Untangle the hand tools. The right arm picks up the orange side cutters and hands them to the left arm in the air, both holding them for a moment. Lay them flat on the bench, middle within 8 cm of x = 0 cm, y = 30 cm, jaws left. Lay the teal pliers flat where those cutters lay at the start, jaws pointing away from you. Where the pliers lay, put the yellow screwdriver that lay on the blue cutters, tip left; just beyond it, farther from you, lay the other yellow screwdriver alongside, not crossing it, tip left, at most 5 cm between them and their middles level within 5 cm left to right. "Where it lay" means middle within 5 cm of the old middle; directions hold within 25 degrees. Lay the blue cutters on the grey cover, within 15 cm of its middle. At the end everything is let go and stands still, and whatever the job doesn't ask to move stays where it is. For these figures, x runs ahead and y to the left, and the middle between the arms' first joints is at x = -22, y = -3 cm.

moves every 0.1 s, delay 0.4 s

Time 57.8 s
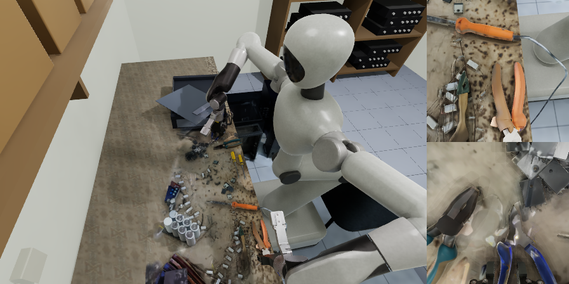C548 R504741479499600498416500554024e539633538 L548718313493590543599501514048e616615300

R499500500501499501477
R499500499500500501488
R500500499499500500489
R500500500500500500489
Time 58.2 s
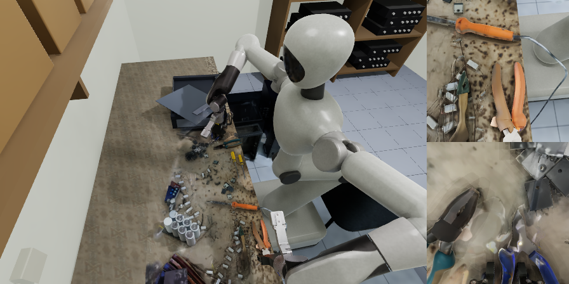C548 R504744480500600499416500554018e538635538 L548718313493590543599501514048e616615300

hold
R500497499
R500494498
R499485495
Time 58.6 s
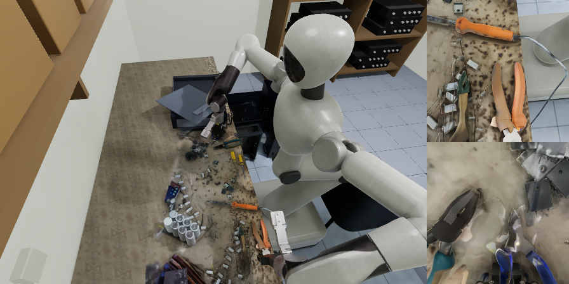C548 R504744480499600499415500553012e538636538 L548718313493590543599501514048e616615300

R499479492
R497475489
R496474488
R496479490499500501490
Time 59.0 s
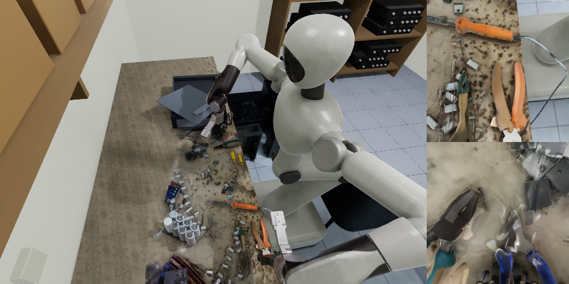C548 R505742479500600500415500553012e538635538 L548718313493590543599501514048e616615300

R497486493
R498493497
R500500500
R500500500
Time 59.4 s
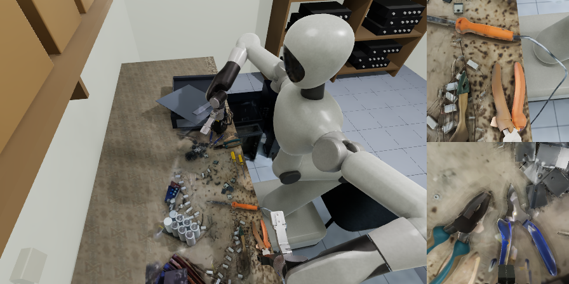C548 R504733475500600499416500554000e538633538 L548718313493590543599501514048e616615300

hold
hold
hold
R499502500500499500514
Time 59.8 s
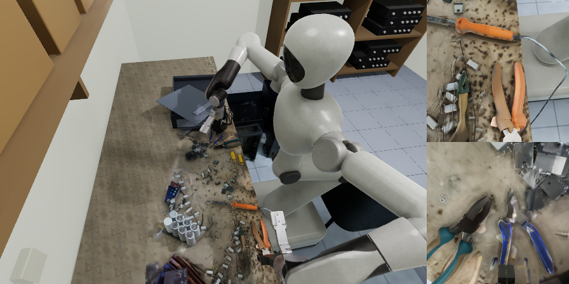C548 R504731474499600499415500553000e538632538 L548718313493590543599501514048e616615300

R498505499500499500512
R499508499500499500510
R499509500501498499500e492494493
R500509500e491493492
R497504500
R499504500500498500511
R499506499500498500511
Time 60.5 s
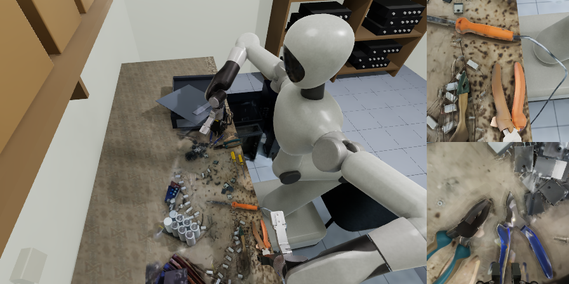C548 R503733474499600499415500552012e537632537 L548718313493590543599501514048e616615300

R499508500501498500508
R499509500
R500509499
R500506500500499499500
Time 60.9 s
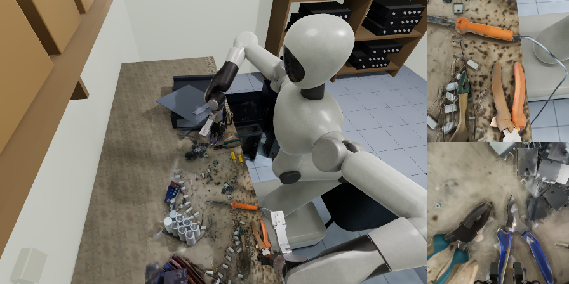C548 R502735473500600499414500550018e534631535 L548718313493590543599501514048e616615300

R501506501
R500507501
R501508501
R501508501
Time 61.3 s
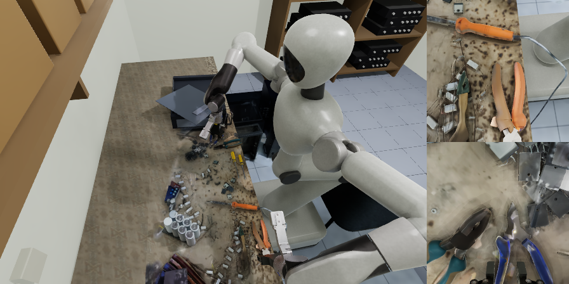C548 R502737473499600500413500549023e533631533 L548718313493590543599501514048e616615300

R501509501
R501507501
R501505501
R500505501
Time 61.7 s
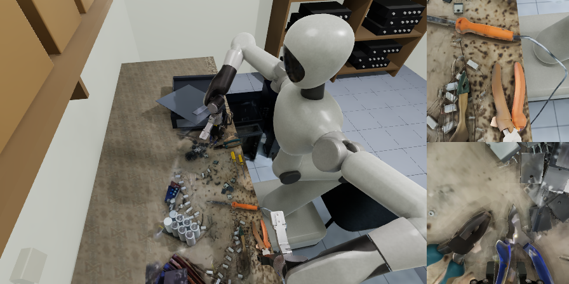C548 R502740473500600500412500548023e532632533 L548718313493590543599501514048e616615300

R500506501
R500506501
R500506501
R500506501
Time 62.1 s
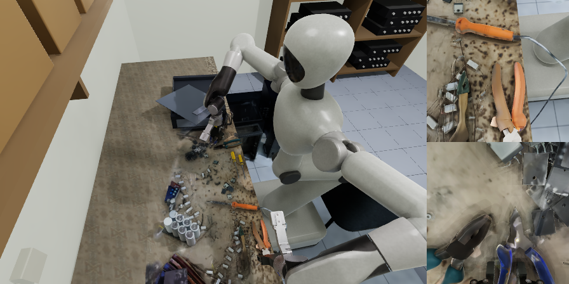C548 R502742473500600500412500548023e531632532 L548718313493590543599501514048e616615300

R501506501
R501506501
R500500500
hold
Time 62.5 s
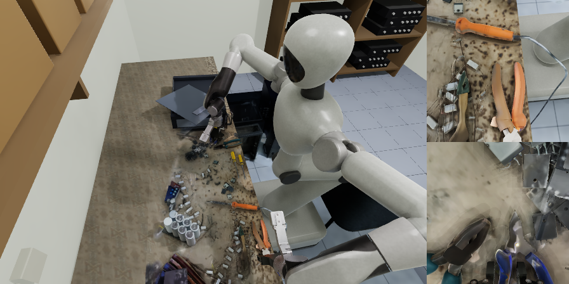C548 R502744473500600500412500548023e530633531 L548718313493590543599501514048e616615300

R501498501
R501499501
R501499500
R501499500
R500499501500500500477
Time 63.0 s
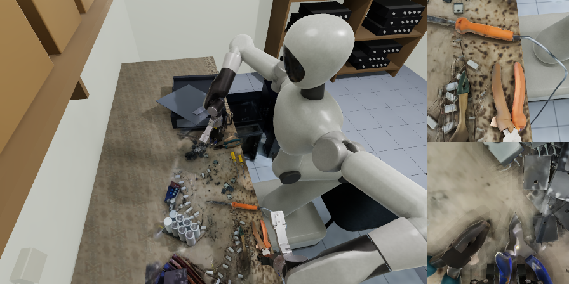C548 R502745473500600500412500548023e530633531 L548718313493590543599501514048e616615300

R500500501500500500477
R501500500500500500488
R501500500500500500488
R501500501500500500488
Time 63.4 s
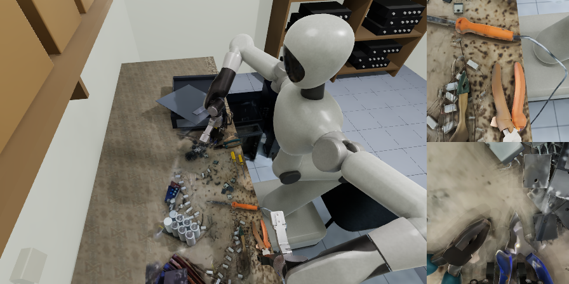C548 R502744473500600500412500548018e530633531 L548718313493590543599501514048e616615300

R500497500
R500494499
R500486496
R500479494
R498474492
R497473491
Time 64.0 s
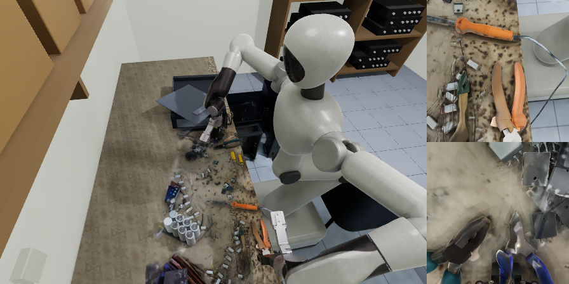C548 R502744473500600500412500548013e530633532 L548718313493590543599501514048e616615300

R497479493
R498486495
R499493497
R498497498e499495498
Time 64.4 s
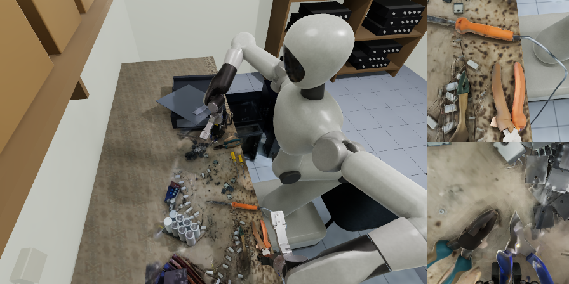C548 R503735471501600500412501548013e532631532 L548718313493590543599501514048e616615300

hold
hold
hold
hold
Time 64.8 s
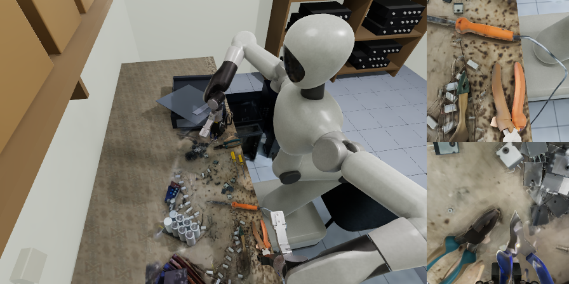C548 R502731469500600500412500548013e532629533 L548718313493590543599501514048e616615300

R500495497
R501490494
R499477489
R499468486
R496457486e501467490
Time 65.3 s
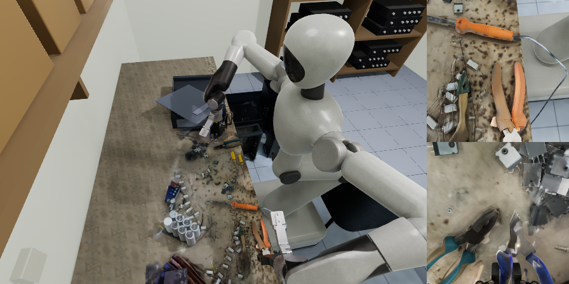C548 R502730469500600500412500548013e532628532 L548718313493590543599501514048e616615300

R496451488500500501490e506454486
R489453500501501502490
R484460511501501503490
R478473522501501503490
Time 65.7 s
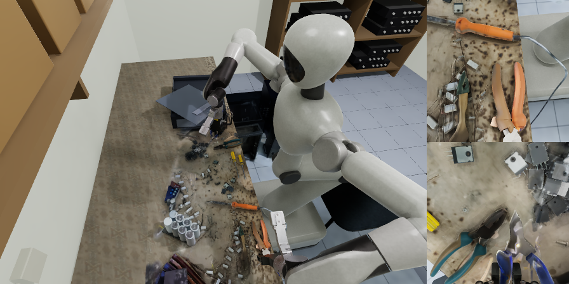C548 R503721465502600500413502549013e532623531 L548718313493590543599501514048e616615300

R476483527
R482491523
R483496523500502501490
R480500527
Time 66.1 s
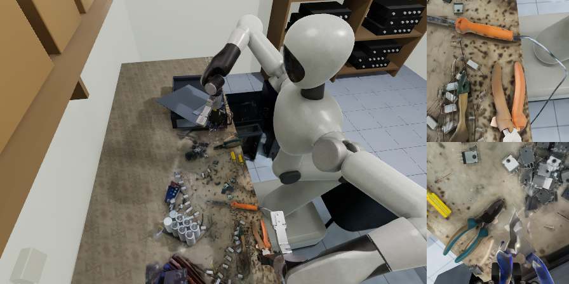C548 R501705464502600499413502549013e536608527 L548718313493590543599501514048e616615300

R478501530
R488501518
R488502517499502499490
R482502525e501513508
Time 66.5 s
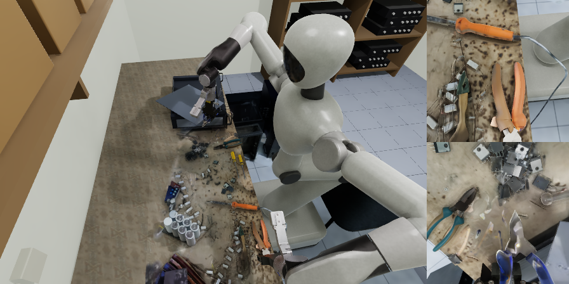C548 R492701476500600500413500550013e540606530 L548718313493590543599501514048e616615300

R479502530
R488502517
R487501519
R482501525e499510504
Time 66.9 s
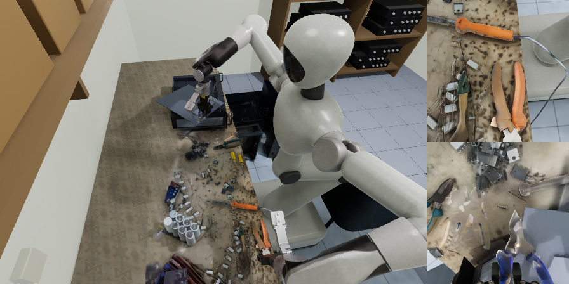C548 R485701485500600500414500550013e542610533 L548718313493590543599501514048e616615300

R479502530500502500490e498511504
R488502517
R488504518
R483506523
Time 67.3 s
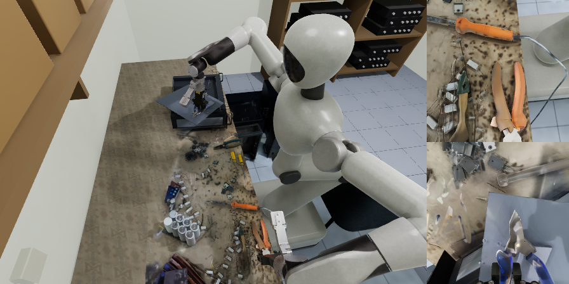C548 R479701492501600500414501551013e542612534 L548718313493590543599501514048e616615300

R485506524e496514503
R488508519e496518504
R490512514
R493512513
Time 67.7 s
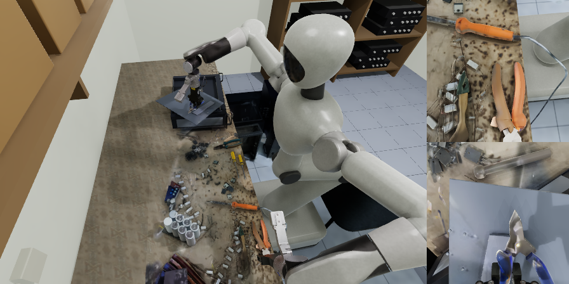C548 R472702502500600499414501552013e541616535 L548718313493590543599501514048e616615300

R495507509
R495506506e498510502
R495506505e499511503
R498508505
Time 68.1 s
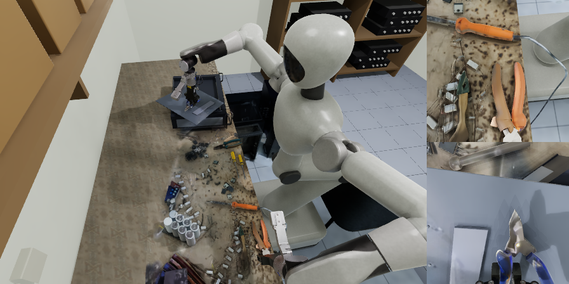C548 R467705510501600499415501552013e539620535 L548718313493590543599501514048e616615300

R498507505
R498506505
R497505504
R497505504
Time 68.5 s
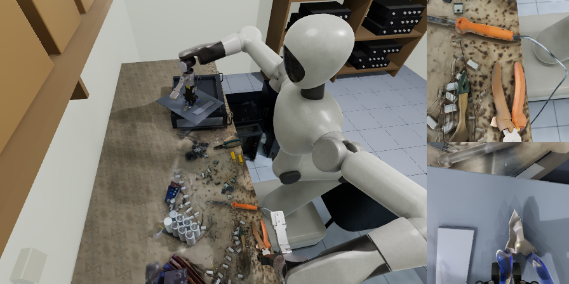C548 R465708512500600500415501552013e537623535 L548718313493590543599501514048e616615300

R498503502
hold
hold
hold
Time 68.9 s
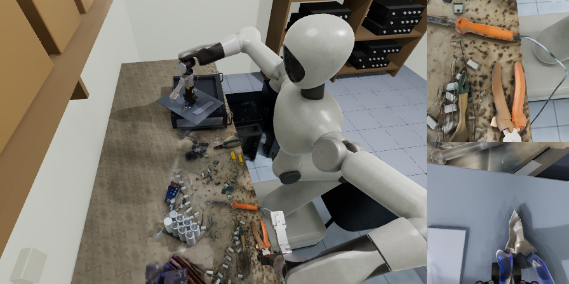C548 R464710514501600500415501552013e537624535 L548718313493590543599501514048e616615300

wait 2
R500500500500500500514
R500500500500501500511
R500500500500500500509
hold
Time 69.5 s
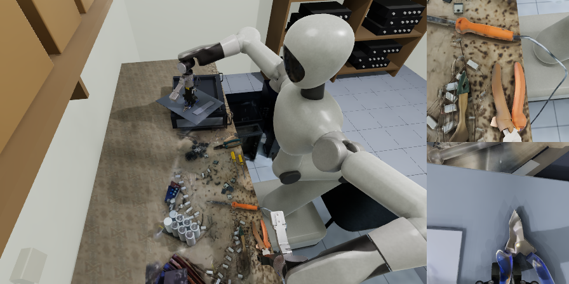C548 R463710514501600500415501552013e537624535 L548718313493590543599501514048e616615300

hold
hold
hold
R500497501
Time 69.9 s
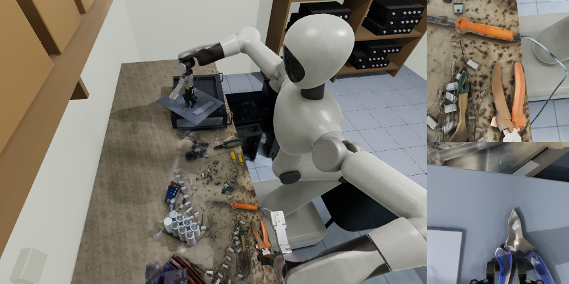C548 R463710514500600499415501552023e537624535 L548718313493590543599501514048e616615300

R500494500
R500485500
R501479500499500501500
R503472500497500503500e514498510
R507468501496501503500
R507469500495501504500
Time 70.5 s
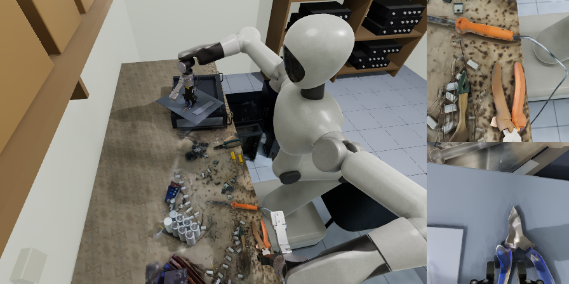C548 R464709514501600500415501552023e537624535 L548718313493590543599501514048e616615300

R507472501495500504500
R506481501496500503500
R503486501497500503500
R502493500
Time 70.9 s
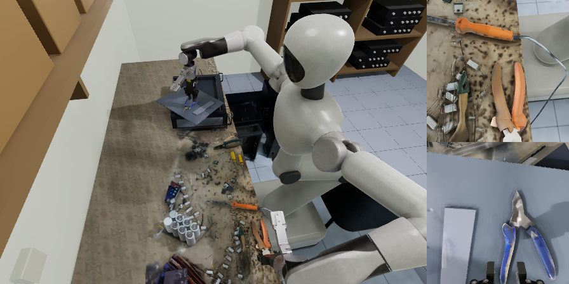C548 R466699515499600497415501552023e541623538 L548718313493590543599501514048e616615300

R501497499
hold
hold
hold
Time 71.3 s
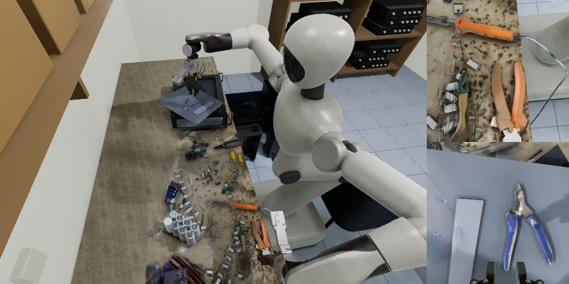C548 R468691515495600492415500552023e547622541 L548718313493590543599501514048e616615300

hold
hold
hold
hold
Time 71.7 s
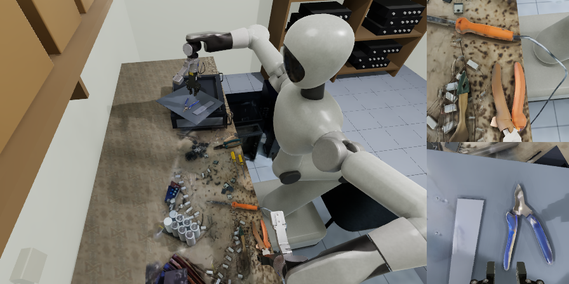C548 R468690515494599491415500552023e548622541 L548718313493590543599501514048e616615300

hold
hold
hold
hold
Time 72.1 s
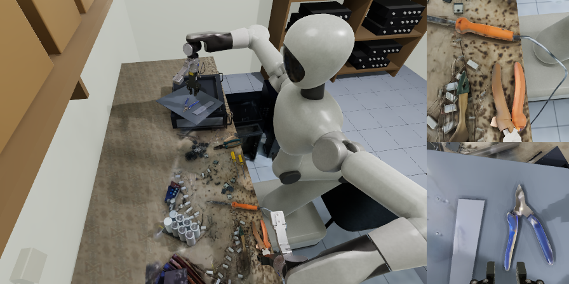C548 R468690515494599491415500552023e548622541 L548718313493590543599501514048e616615300

hold
hold
hold
hold
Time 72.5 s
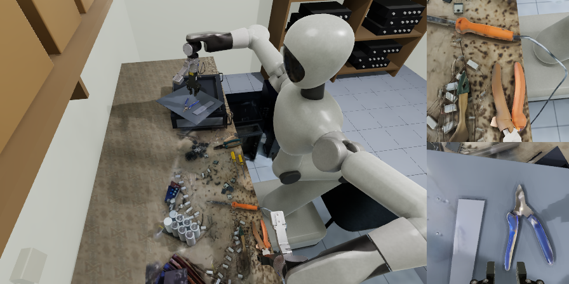C548 R468690515494599491415500552023e548622541 L548718313493590543599501514048e616615300

done
